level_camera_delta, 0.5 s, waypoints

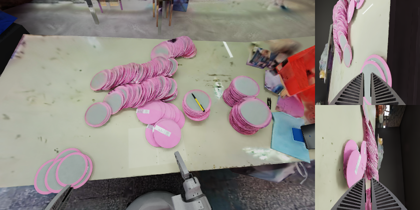R 111 666 55, -30 20 93, -7 -98 19, 12. L -392 690 -90, 9 53 84, 12 83 -54, 15. Base. Camera 777, 2 89 45, 100 -2 0

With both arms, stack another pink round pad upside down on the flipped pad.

R503541509501500500501 L613505574495488467485
